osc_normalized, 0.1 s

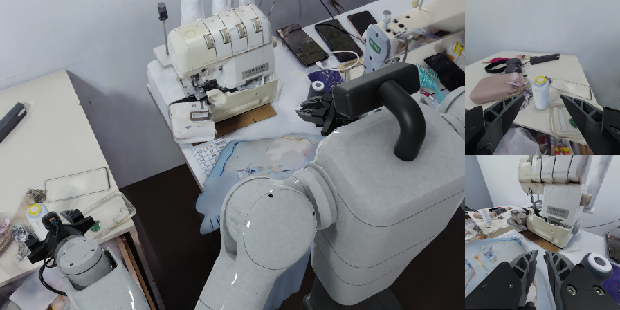R 374 -109 111, 72 57 -41, 62 -78 1, 16. L 375 527 47, 84 21 -50, 23 -97 0, 66. Camera -357 428 1178, 52 -25 -81, -43 -90 0

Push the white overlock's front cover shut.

[0.103, 0.123, -0.005, -0.005, -0.002, -0.011, 0.83, -0.002, 0.001, 0.004, -0.004, -0.001, 0.007, -0.70]
